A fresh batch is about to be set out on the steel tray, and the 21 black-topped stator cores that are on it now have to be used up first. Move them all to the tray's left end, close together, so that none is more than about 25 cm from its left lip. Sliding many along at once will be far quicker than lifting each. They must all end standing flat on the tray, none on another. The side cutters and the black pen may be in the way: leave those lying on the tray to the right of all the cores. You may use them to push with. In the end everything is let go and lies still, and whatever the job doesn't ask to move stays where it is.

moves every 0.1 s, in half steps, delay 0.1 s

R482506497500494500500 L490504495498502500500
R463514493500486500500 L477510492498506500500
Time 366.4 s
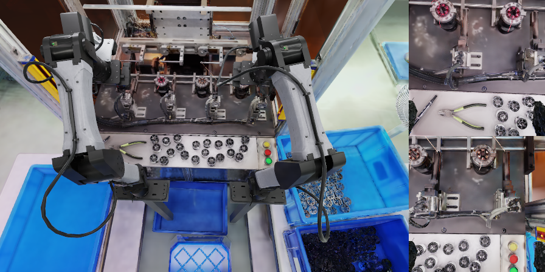C562 R538634371501586550600501496094 L429635374499588547600502498094

R431526485500474500460 L461518483496510500460
R404532484502466500460 L454526478494518498460
R380534479504458502478 L443532470494526498472
R366534479508454503500 L439538467492534499491
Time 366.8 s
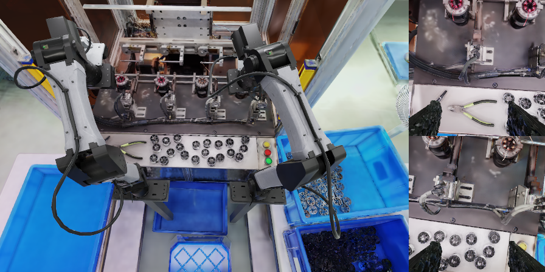C562 R524641368493589545599499517054 L418638371497589545600504499051

R358536479508452503500 L431546463490538497495
R354538482508452503500 L431550461488544495500
R350542486506452504500 L431552459488546495500
R347552490504452502500 L434552457487548493500
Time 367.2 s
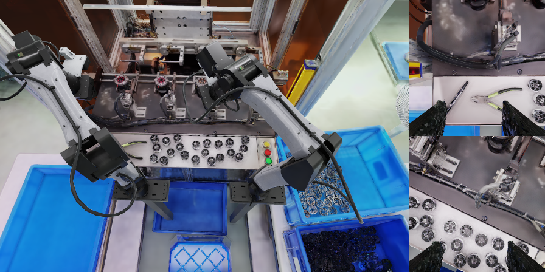C562 R501648361479588542589500545053 L401645364500592539599505490046

R345556488504448502500 L441546461489546493500
R340554483504444504500 L445538464491544493500
R338552479502442504500 L456524471498540494500
R336552477502440506500 L464512477500536496500
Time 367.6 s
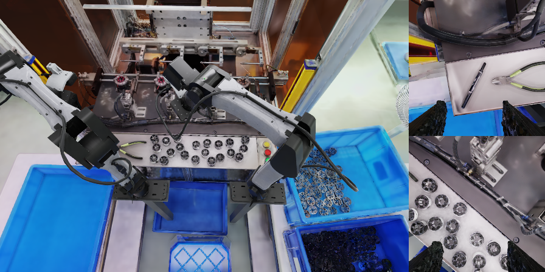C562 R477659358471590534574498567053 L387654358506595532597503475046

R332546479502440506500 L480506481502528494500
R328534480505438512500 L491502487502524494500
R326532480505436514500 L505498492501518492500
R330542477503436512500 L514494497501512490500
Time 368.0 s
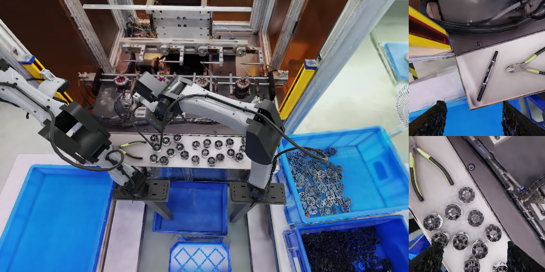C562 R454670354464591522551499586053 L381656356507595530594504465046

R336556477501434510500 L518492499501508490500
R342568476501434510500 L520492498501506490500
R354580478501446508500 L520494498501504488500
R362588481501460508500 L520494498501504488500
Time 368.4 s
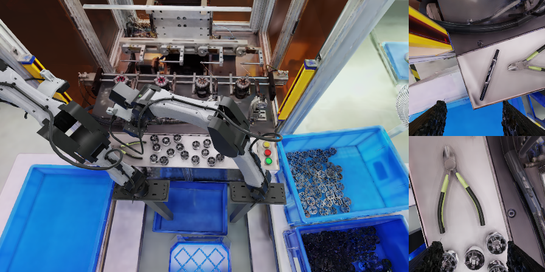C562 R431684352459591510524500597053 L382656356507595530593504463046

R382584483501474508500 L518494499503504490500
R403580488501484508500 L514496499501502492500
R429558492501490508500 L508498497
R444540496501494510500 L504498500
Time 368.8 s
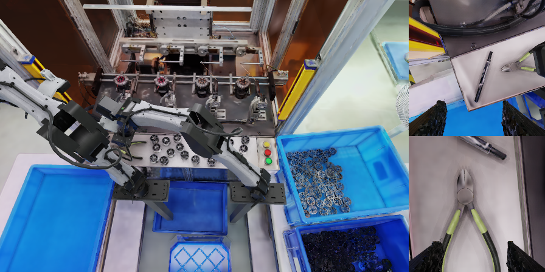C562 R417699350459591505515501599053 L384655356512595530592501462046

R458516497501496510500
R466502497501496510500
R471496494501496508500
R475498494501496508500
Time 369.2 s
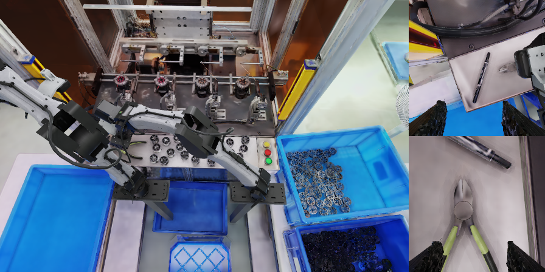C562 R414701351458590506514500599053 L384655356512594530592500462046

R479500492500496506500
R479502492500496506500
R483504491
R490504495
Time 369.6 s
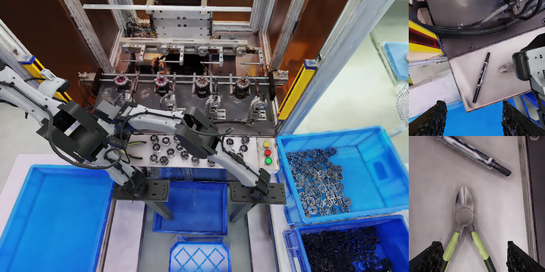C562 R412701350456589506513500599053 L384655356512595530592500462046

R494502498
hold
R498496502
hold
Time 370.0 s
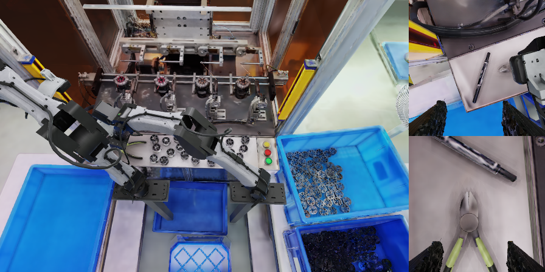C562 R412701350455589506513500599053 L384655356512595530592500462046

hold
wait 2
R490520497
R479540492
R475552492
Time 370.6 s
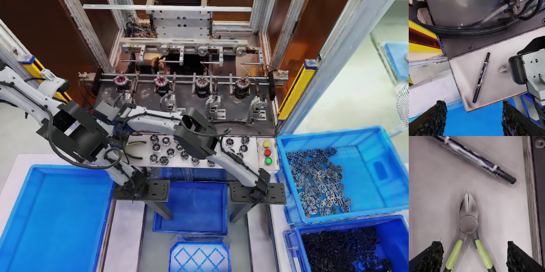C562 R410703350454589506512500599053 L384655356512595530592500462046

R477554490
R482536495
R484516501
R486506505
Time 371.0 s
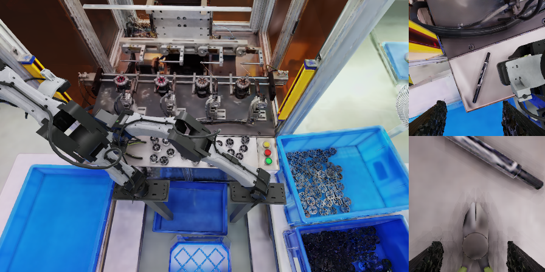C562 R408712348456590504511501599053 L384655356512595530592500462046

R488506503
R492508503
R498508500
R500506500
